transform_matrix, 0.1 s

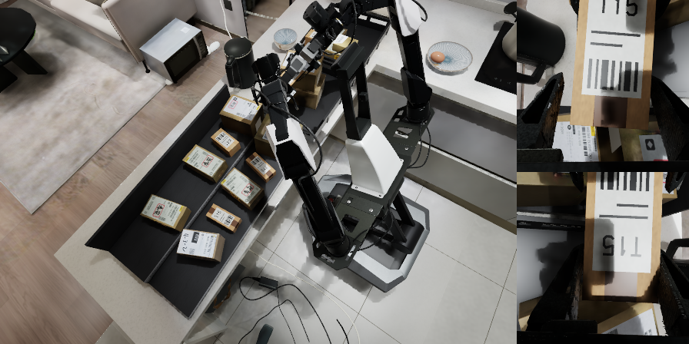R 379 -26 250, 36 67 -65, 89 -3 46, 50. L 385 40 251, 37 -66 -65, -88 -3 -47, 65. Camera -2 564 929, 33 -28 -90, -79 -60 -11
right matrix: -0.291 0.887 0.358 0.379 0.744 -0.026 0.668 -0.026 0.602 0.460 -0.653 0.250; gripper: 0.050
left matrix: -0.291 -0.881 0.373 0.385 -0.750 -0.032 -0.660 0.040 0.593 -0.472 -0.652 0.251; gripper: 0.065

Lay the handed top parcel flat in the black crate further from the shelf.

right matrix: -0.294 0.885 0.361 0.380 0.737 -0.031 0.675 -0.026 0.609 0.464 -0.643 0.253; gripper: 0.006
left matrix: -0.292 -0.881 0.372 0.383 -0.753 -0.027 -0.657 0.041 0.589 -0.472 -0.656 0.249; gripper: 0.066
